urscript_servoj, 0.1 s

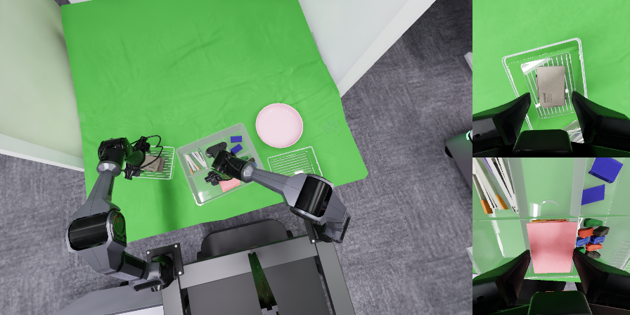R joints 50 120 -86 -2 61 41, 265 1 71, 0 0 -100, 16 -99 0, 75. L joints 1 117 -79 3 54 -63, 399 314 66, 4 6 -100, 86 -51 0, 73. Camera 142 -2 884, 22 -6 -97, -24 -97 0
servoj([0.8777, 2.1007, -1.4967, -0.0361, 1.0640, 0.7175]) # right
rq_move(64) # right
servoj([0.0147, 2.0493, -1.3870, 0.0577, 0.9341, -1.1082]) # left
rq_move(68) # left

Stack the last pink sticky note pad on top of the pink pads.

servoj([0.8821, 2.0946, -1.4981, -0.0408, 1.0677, 0.7158]) # right
rq_move(84) # right
